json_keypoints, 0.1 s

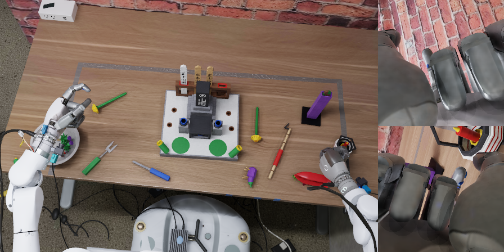R 479 -481 45, 67 -50 -55, -64 -77 -8, 17, tips -22 -150 237, -19 -173 236, -2 -142 143, 18 -144 136, 36 -150 126. L 482 332 321, 37 -91 17, 89 29 -35, 35, tips -48 141 232, -46 183 233, -14 143 136, 7 145 130, 26 151 122. Camera -9 -10 1352, 38 4 -92, 10 -100 0
{"right": {"points": [398.7, -420.2, 110.6, 490.9, -466.5, 46.6, 467.1, -495.0, 43.8], "thumb": [-22.1, -149.8, 236.9], "index": [-19.0, -172.5, 236.4], "middle": [-2.1, -142.3, 142.7], "ring": [17.9, -144.3, 136.4], "little": [35.9, -150.5, 125.5]}, "left": {"points": [438.3, 441.9, 300.2, 506.8, 340.2, 311.6, 457.7, 324.2, 330.8], "thumb": [-48.0, 141.2, 232.2], "index": [-46.5, 183.5, 232.6], "middle": [-13.5, 143.0, 135.7], "ring": [6.9, 145.1, 130.5], "little": [25.6, 151.5, 121.6]}}

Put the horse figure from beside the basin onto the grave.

{"right": {"points": [399.8, -419.3, 113.6, 493.0, -464.7, 50.0, 467.8, -494.7, 46.7], "thumb": [-21.9, -150.3, 236.6], "index": [-18.9, -172.1, 236.2], "middle": [-2.1, -142.2, 142.8], "ring": [17.8, -144.4, 136.3]}, "left": {"points": [438.3, 441.9, 300.1, 507.3, 340.4, 311.4, 457.1, 324.0, 330.9], "thumb": [-47.9, 141.3, 232.2], "index": [-46.2, 182.9, 232.4], "middle": [-13.6, 143.0, 135.7], "little": [25.6, 151.6, 121.5]}}
